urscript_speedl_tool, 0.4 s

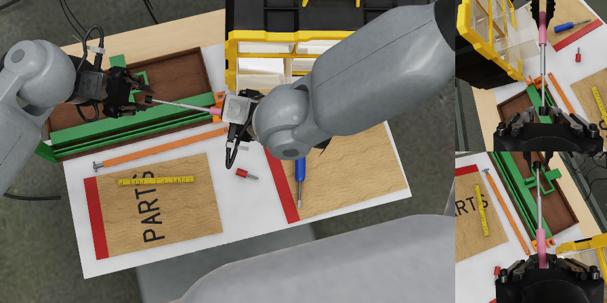R 10 953 281, -25 92 29, 17 -25 95, 15. L -153 953 312, 46 87 16, -18 27 -95, 27. Camera 1197, 0 98 21, 100 0 0

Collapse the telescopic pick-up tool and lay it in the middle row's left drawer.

speedl(in_tool([0.001, 0.001, 0.000, 0.00, 0.00, 0.00]), a=5) # right
rq_move(255) # right
speedl(in_tool([-0.004, 0.001, -0.001, 0.01, 0.00, -0.01]), a=5) # left
rq_move(255) # left
